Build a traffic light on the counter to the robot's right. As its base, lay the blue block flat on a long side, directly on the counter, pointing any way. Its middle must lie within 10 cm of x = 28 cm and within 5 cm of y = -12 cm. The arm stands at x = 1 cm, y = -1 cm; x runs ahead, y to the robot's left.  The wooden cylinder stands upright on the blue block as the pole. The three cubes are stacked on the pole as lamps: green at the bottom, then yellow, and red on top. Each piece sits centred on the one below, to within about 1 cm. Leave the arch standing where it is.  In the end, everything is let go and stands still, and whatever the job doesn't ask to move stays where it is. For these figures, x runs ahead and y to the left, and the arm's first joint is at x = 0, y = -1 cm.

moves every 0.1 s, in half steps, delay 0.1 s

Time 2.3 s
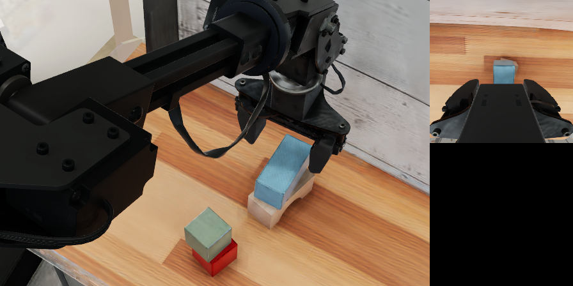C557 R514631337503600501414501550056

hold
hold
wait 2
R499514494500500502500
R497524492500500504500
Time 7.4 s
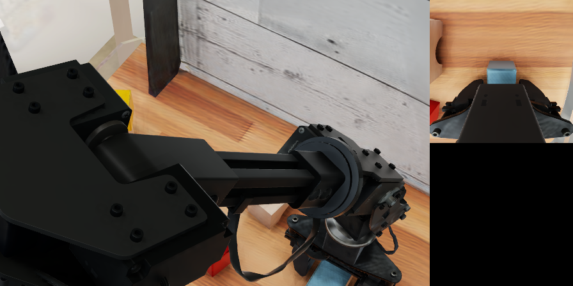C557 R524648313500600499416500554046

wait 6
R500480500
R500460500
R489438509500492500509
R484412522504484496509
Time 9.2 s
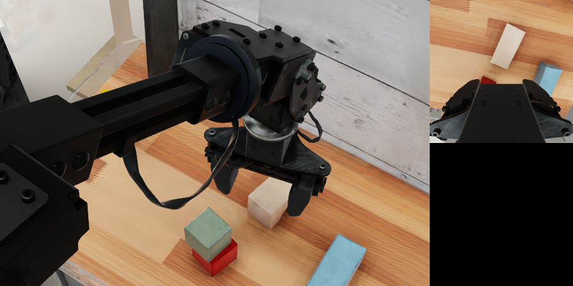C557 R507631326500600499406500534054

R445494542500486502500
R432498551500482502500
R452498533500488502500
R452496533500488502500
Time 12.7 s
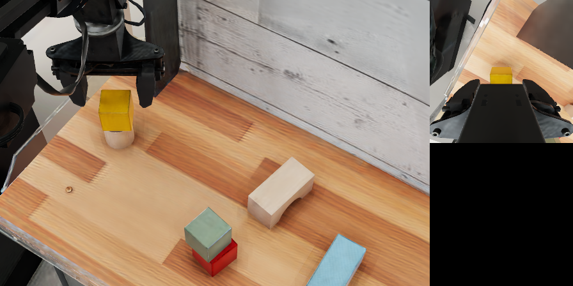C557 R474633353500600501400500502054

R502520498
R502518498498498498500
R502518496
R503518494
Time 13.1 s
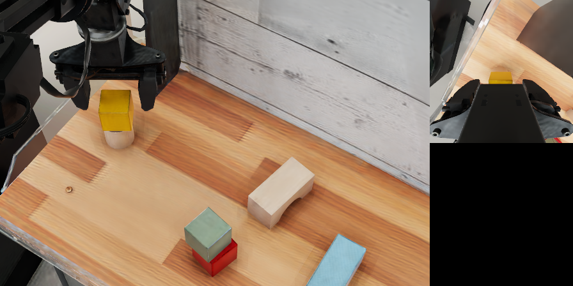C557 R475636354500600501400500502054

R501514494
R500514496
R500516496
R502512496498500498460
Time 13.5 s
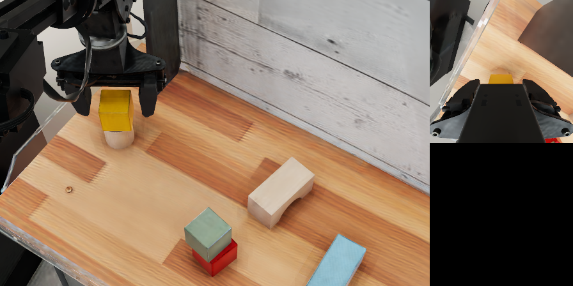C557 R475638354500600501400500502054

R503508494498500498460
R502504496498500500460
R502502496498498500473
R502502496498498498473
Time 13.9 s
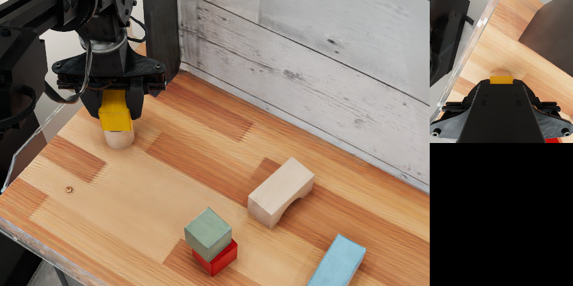C557 R474639354500600501400500502029

R502504496498498498473
R502502496
R502502496
R500502496
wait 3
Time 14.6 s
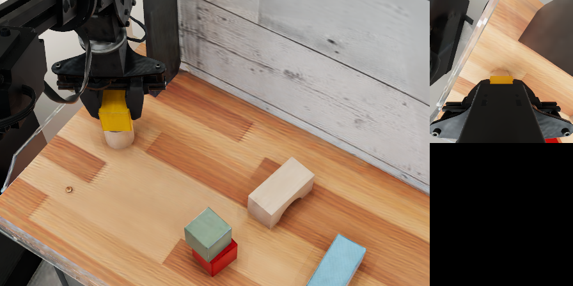C557 R475639354501600501400501502029

R504480498500502500490
R506458499502502500490
R525460489
R544470483508502501490
R559494470508506501490
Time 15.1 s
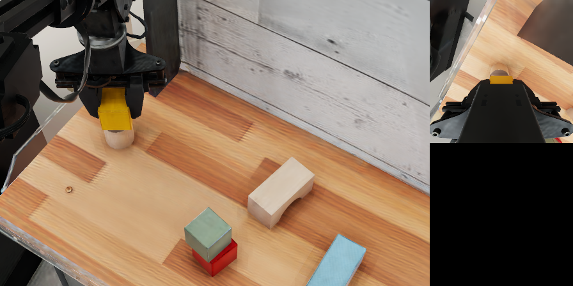C557 R476636351501600499400501500029

R562508466506508501490
R553510473506508501490
R540510480504506500490
R532512485502506502490
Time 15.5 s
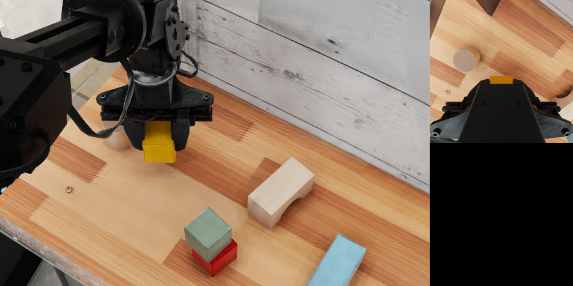C557 R486640344501600499400501502029

R526514487
R523512492
R514506497
R508508501
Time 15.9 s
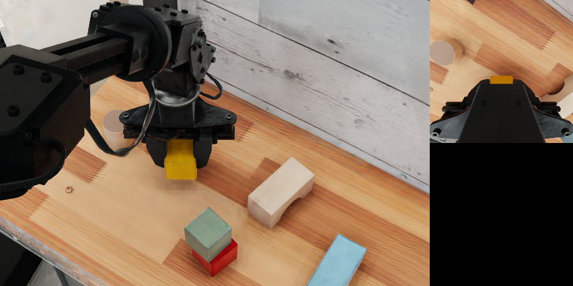C557 R491642341501600500400501503029

R506510503
R506512503
R506510503
R504508504
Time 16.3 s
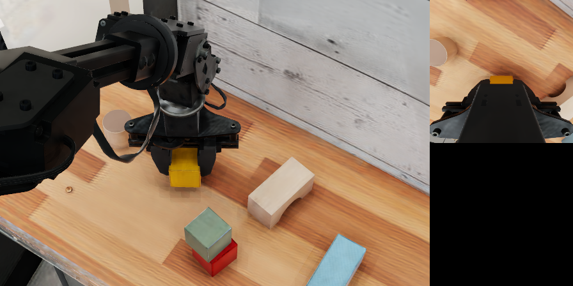C557 R491644341501600500400501503029

R504508504
R504506504
R504504504
R503500506504504500518
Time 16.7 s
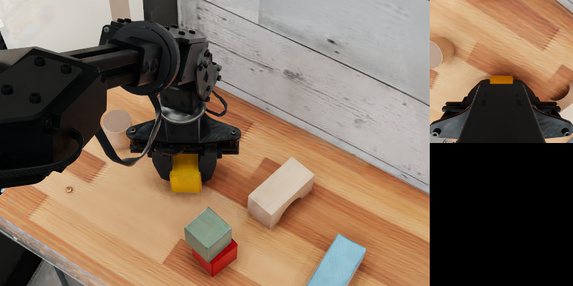C557 R491646341501600500400501503029

R503498506504504500518
R503498506502504502516
R503498506
R503496506
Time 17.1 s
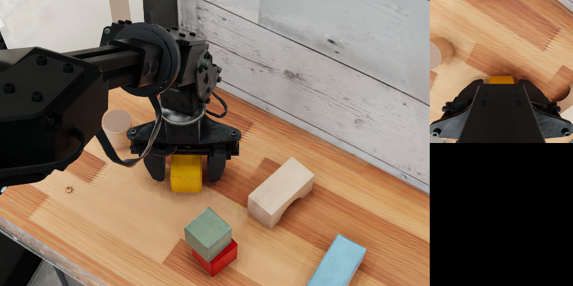C557 R491647341501600500400501503046

R502498504
R502498504
R502496502
hold
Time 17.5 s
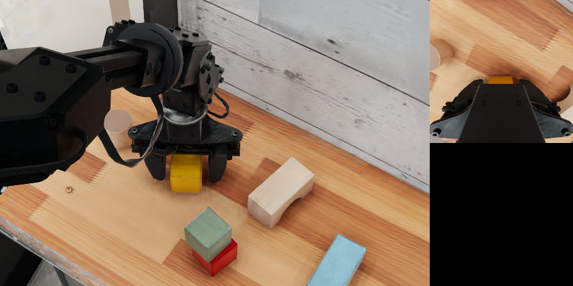C557 R492647341500600501400500505046

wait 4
R500484500
R500468502502498498500
R495456506502498498509
R489442509502500498509
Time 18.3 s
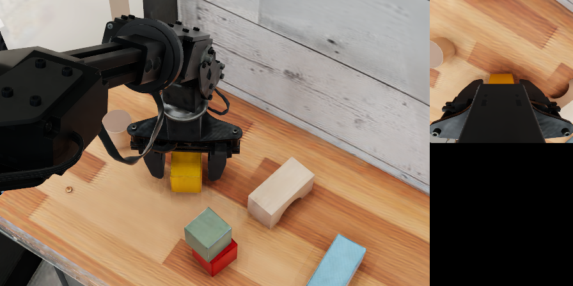C557 R491644341499600499400499505048

R470458521500498498505
R454474533
R442492536498494498500
R446504531498494498500
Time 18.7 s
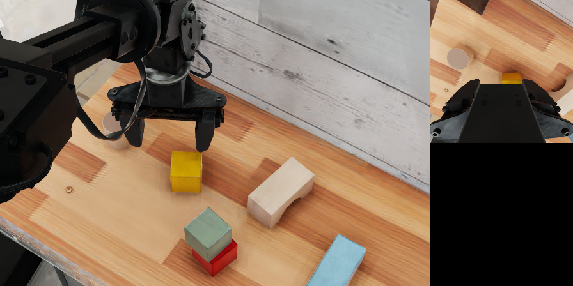C557 R486637345499600501400499508054

R455508523498494498500
R473508511
R479508510
R481508512
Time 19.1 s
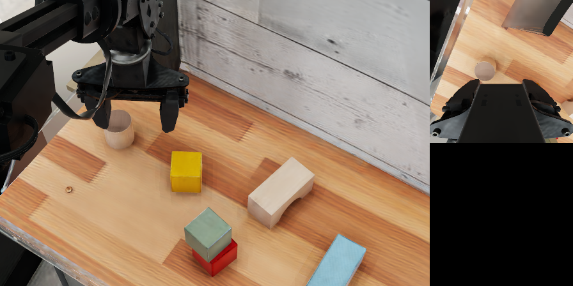C557 R480637349499600501400499506054

R479508512
R479508508
R485508506
R487510505
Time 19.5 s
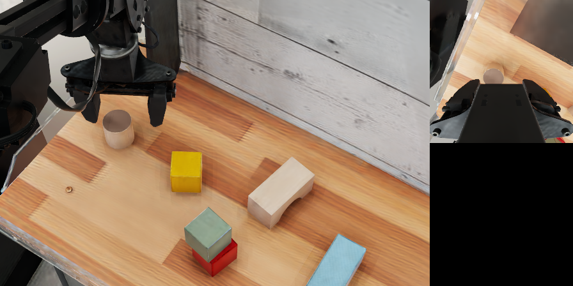C557 R477638351499600501400499506054

R487512507
R487512509500498498500
R491510507
R493506505
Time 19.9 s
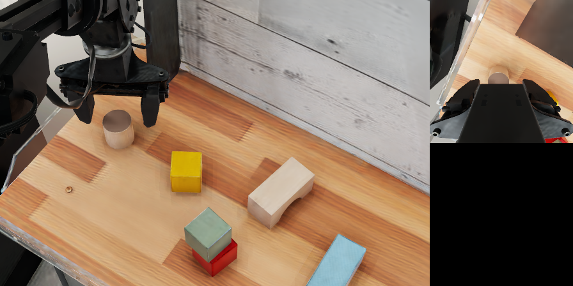C557 R475639352499600500400499506054

R496504504
R496504502
R496502504
R498502502
R498504500
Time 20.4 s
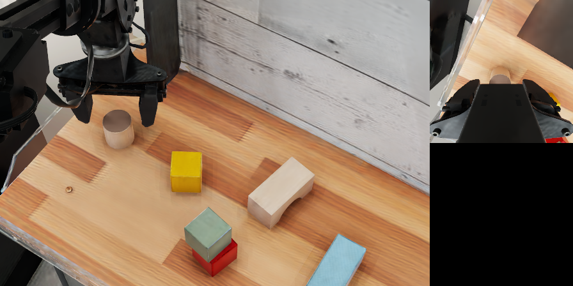C557 R474640353499600500400499506054

hold
hold
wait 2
R500510498502498500500
R500520498
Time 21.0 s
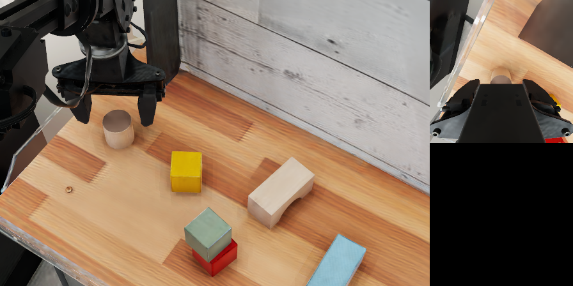C557 R474640353500600501400500506054

R498520496
R499520494498498500500
R498518496
R498518496
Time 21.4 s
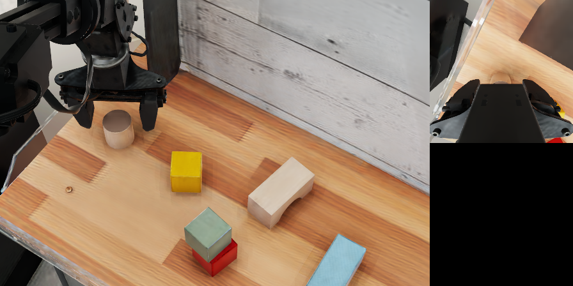C557 R474643353501600502400500505054

R500512496
R500514496
R500516496
R500512496
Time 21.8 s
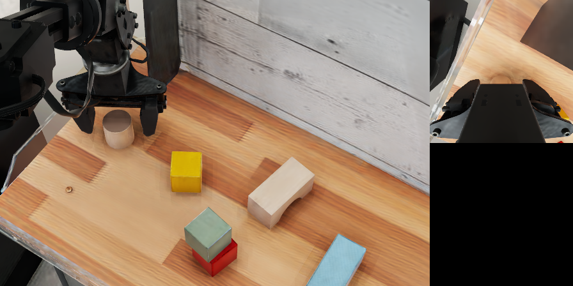C557 R474646354501600502400501505054

R498506496498498500460
R500502498498498500460
R500502498498498500460
R500500498498498500473
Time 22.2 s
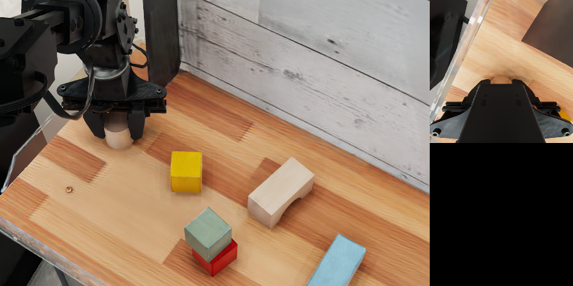C557 R474647353501600502400501505028

R500502496498500500473
R500502498500500500473
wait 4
R502480500
R504458502
R526442485504502500490
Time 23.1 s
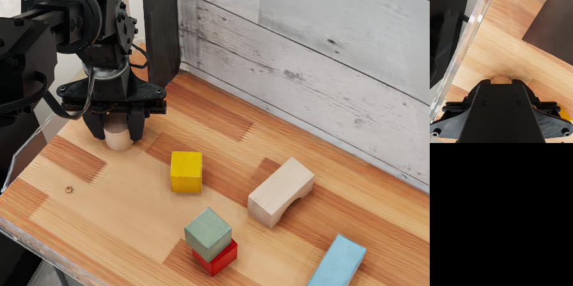C557 R474647352501600499400501505028

R549430473508504501490
R560442462506506501490
R567462457504508500490
R559472456502506502490
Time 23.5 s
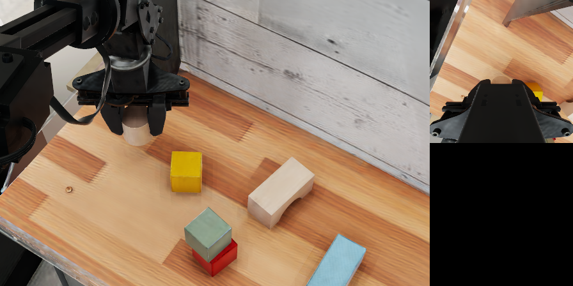C557 R481637347500600501400500503028

R561476454502506500490
R563478454504506500490
R561480454504506500490
R563480454504508500490
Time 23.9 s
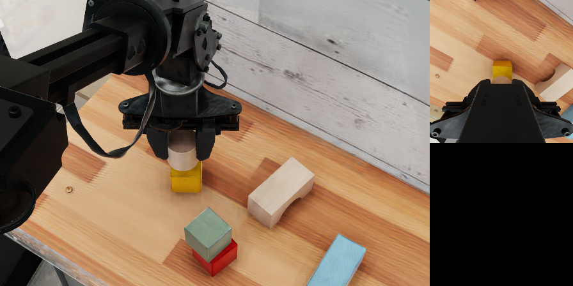C557 R493634338500600501400500502028

R563480452502508500490
R561482452502508500490
R563484452504506500490
R563484452504506500490
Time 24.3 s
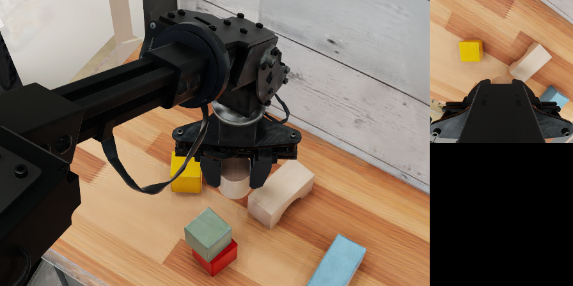C557 R504632329500600501400500503028

R561484452502508498490
R561492456502508498490
R557502460502506500490
R550504463502506500490
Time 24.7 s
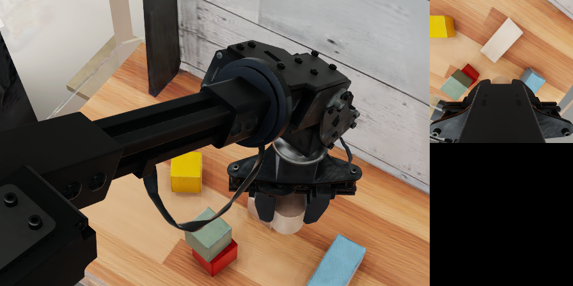C557 R515631321500600501400500504028

R533504475502506500490
R524510484
R521514488
R522514486
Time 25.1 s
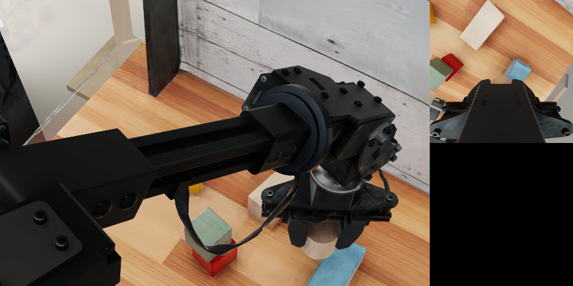C557 R520633316499600501400499504028

R517510488
R515508492
R511510495
R508512497
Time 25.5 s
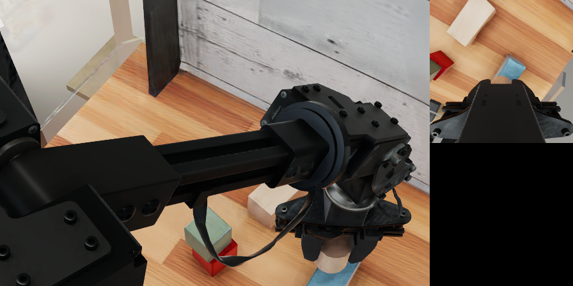C557 R523635314500600501400500505028

R506512499
R504512496
R502508496
R504502498
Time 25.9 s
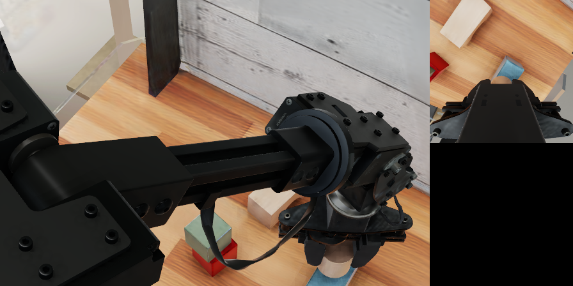C557 R523638314500600502400500505028

R504500498
R504498498
R504498498
R504498498
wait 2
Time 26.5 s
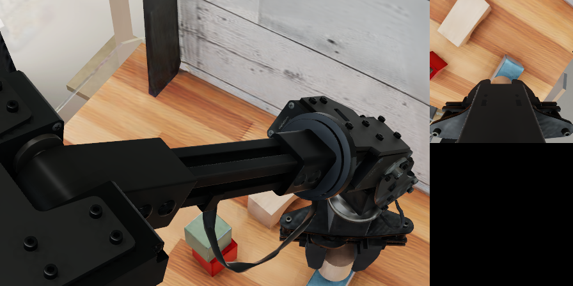C557 R524638314500600501400500505028

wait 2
R502502502
R502508500
R500508500
R498510500
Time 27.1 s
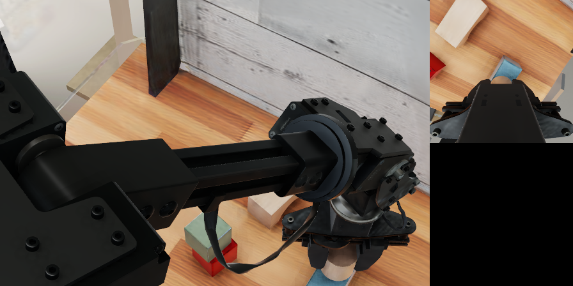C557 R524638314501600502400501506028

R498506500500502502519
R496504498498500502519
R498504498498500502516
R498504498
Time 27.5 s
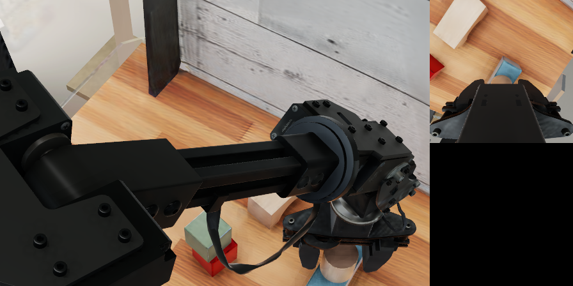C557 R525639314501600503400501506044

R496502498
hold
hold
R500482500
R500462502502500498500
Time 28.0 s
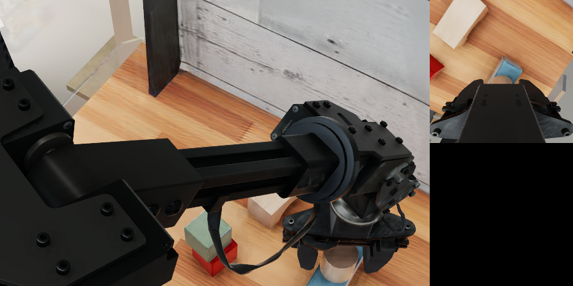C557 R524639314500600502400500506045

R495446506502508498509
R495432512502518496509
R479442512500526496506
R463456510498530496500
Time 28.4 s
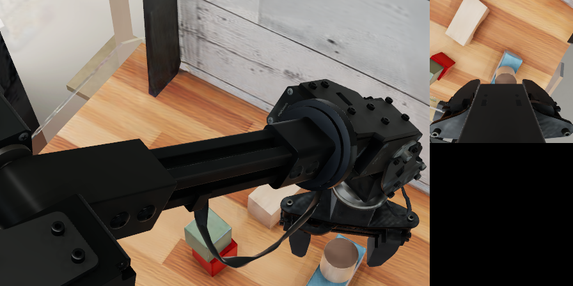C557 R523631313499600501402498517053

R452470513498528496500
R446484514498526496500
R446492514500526496500
R446494516500526496500
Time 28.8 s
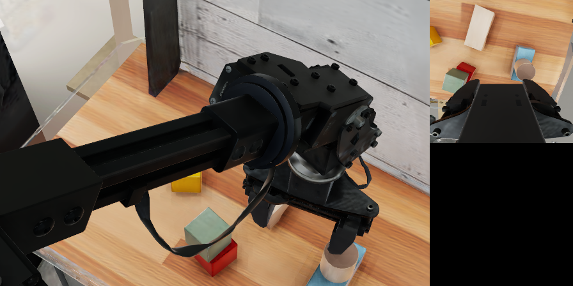C557 R514627315500600501409500541054

R446498516500528496500
R448502515502524496500
R465502510502512498500
R471502509500512498500
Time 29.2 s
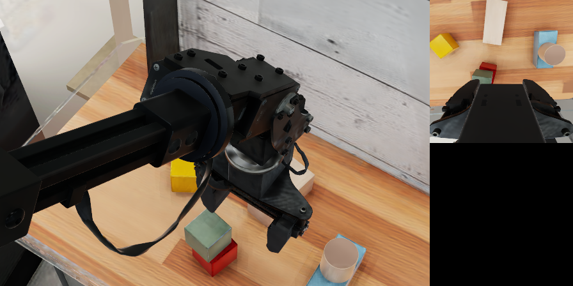C557 R504628318500600500420500559054

R473506509500516498500
R473508507500512498500
R479504506502508498500
R485506506502504498500
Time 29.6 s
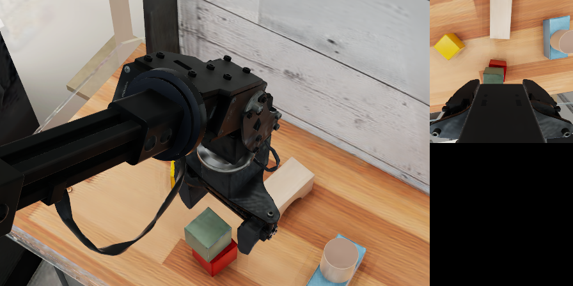C557 R499630319500600500427500568054

R491508505500504498500
R492510503
R492512501500502500500
R492514501500502500500
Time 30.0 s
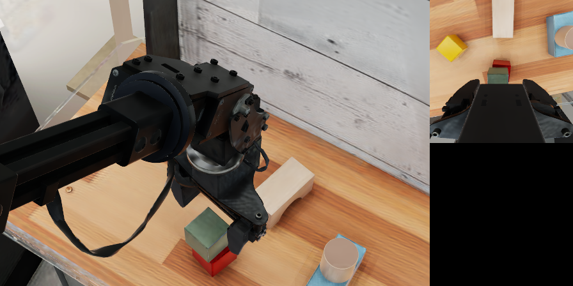C557 R498631319501600501429500571054

R494510501
R494504501
R498500504
R498500504
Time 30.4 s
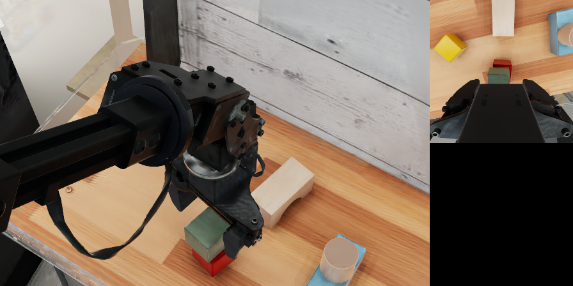C557 R498632319501600500430500571054

hold
hold
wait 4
R500512500498502500500
R500520500
